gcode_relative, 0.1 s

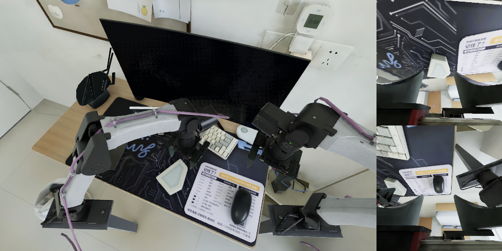R 115 -230 154, 5 1 -100, -46 -89 -4, 87. L 182 35 71, -3 0 -100, -53 -85 2, 86. Camera -84 -5 719, 54 3 -84, 3 -100 -1

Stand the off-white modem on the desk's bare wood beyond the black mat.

T1 G91 G1 X0.0 Y0.0 Z0.0 A0.0 B0.0 C0.0 S86.9
T2 G91 G1 X-0.1 Y0.5 Z0.2 A0.0 B0.0 C0.0 S86.8
